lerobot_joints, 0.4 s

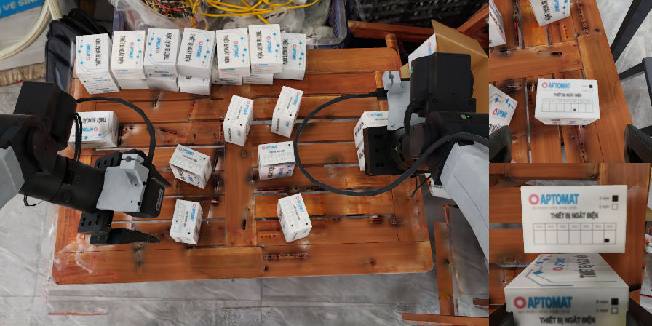R joints 3 95 64 -41 -2 -6, 358 -204 70, 30 5 -95, 16 -99 0, 50. L joints 3 86 53 -63 45 96, 224 123 103, -3 -71 -70, -100 2 2, 77. Camera 100 -15 703, 32 3 -95, 10 -99 0
{"right_j1.pos": 3.3, "right_j2.pos": 95.0, "right_j3.pos": 63.7, "right_j4.pos": -40.7, "right_j5.pos": -1.9, "right_j6.pos": -5.5, "right_grip.pos": 51, "left_j1.pos": 3.1, "left_j2.pos": 85.6, "left_j3.pos": 52.6, "left_j4.pos": -62.9, "left_j5.pos": 45.2, "left_j6.pos": 96.4, "left_grip.pos": 78}

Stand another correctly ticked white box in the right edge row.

{"right_j1.pos": 3.3, "right_j2.pos": 94.8, "right_j3.pos": 63.9, "right_j4.pos": -40.7, "right_j5.pos": -1.8, "right_j6.pos": -5.5, "right_grip.pos": 9, "left_j1.pos": 2.8, "left_j2.pos": 85.3, "left_j3.pos": 52.4, "left_j4.pos": -62.9, "left_j5.pos": 46.7, "left_j6.pos": 96.8, "left_grip.pos": 78}
